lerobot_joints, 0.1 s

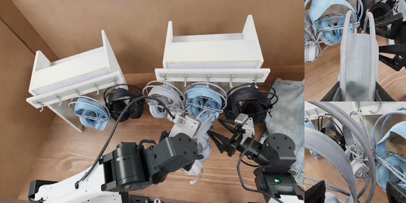R joints 2 44 25 11 -50 4, 257 -111 282, 61 79 -8, 77 -61 -18, 65. L joints -70 71 87 -61 -26 -29, 182 -20 357, 63 -43 -64, -51 -86 7, 31. Camera -9 -15 859, 53 20 -82, 11 -98 -17
{"right_j1.pos": 2.2, "right_j2.pos": 43.8, "right_j3.pos": 25.4, "right_j4.pos": 10.7, "right_j5.pos": -50.4, "right_j6.pos": 4.5, "right_grip.pos": 68, "left_j1.pos": -69.8, "left_j2.pos": 71.1, "left_j3.pos": 86.8, "left_j4.pos": -61.0, "left_j5.pos": -26.0, "left_j6.pos": -29.1, "left_grip.pos": 33}

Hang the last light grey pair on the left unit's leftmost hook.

{"right_j1.pos": 7.6, "right_j2.pos": 48.7, "right_j3.pos": 25.7, "right_j4.pos": 15.9, "right_j5.pos": -43.2, "right_j6.pos": 7.0, "right_grip.pos": 69, "left_j1.pos": -69.8, "left_j2.pos": 71.1, "left_j3.pos": 86.8, "left_j4.pos": -61.0, "left_j5.pos": -26.0, "left_j6.pos": -29.2, "left_grip.pos": 0}
